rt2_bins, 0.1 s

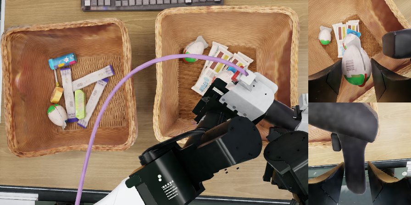R 205 -192 236, 40 -3 -92, -7 -100 0, 40. L 309 -91 243, 63 -44 -64, -57 -82 1, 46. Camera 286 -11 855, 3 11 -99, 2 -99 -11

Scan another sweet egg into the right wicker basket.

0 128 128 128 128 128 128 255 130 127 125 128 127 127 129
